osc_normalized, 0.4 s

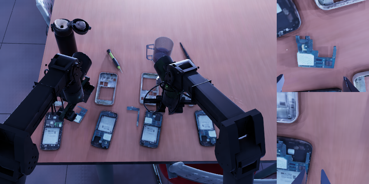R 395 -184 53, 1 -1 -100, -11 -99 0, 16. L 429 114 51, -1 0 -100, 87 -49 -1, 71. Camera 1 4 868, 51 -10 -86, -10 -99 6

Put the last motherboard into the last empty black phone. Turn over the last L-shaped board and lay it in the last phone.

[0.039, 0.255, -0.004, 0.001, 0.010, -0.042, 0.51, 0.000, 0.000, 0.000, 0.000, 0.000, 0.000, -0.62]
